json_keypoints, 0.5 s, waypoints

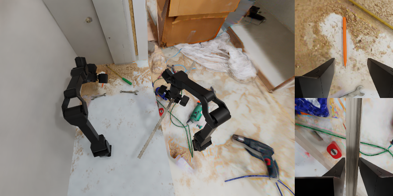R 272 -146 174, -2 0 -100, -57 -82 2, 16. L 467 344 192, 48 -10 -87, -16 -99 2, 46. Camera -97 18 951, 46 -1 -89, -6 -100 -2
{"right": {"points": [275.1, -145.1, 293.6, 282.3, -131.1, 173.4, 262.0, -160.3, 174.0]}, "left": {"points": [408.8, 355.7, 296.5, 461.6, 311.0, 193.0, 472.2, 376.2, 191.4]}}

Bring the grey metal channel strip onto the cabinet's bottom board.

{"right": {"points": [208.9, 1.7, 271.0, 206.9, 9.4, 150.9, 205.9, -10.6, 151.3]}, "left": {"points": [408.9, 355.7, 296.5, 461.5, 310.2, 193.0, 472.3, 376.9, 191.2]}}
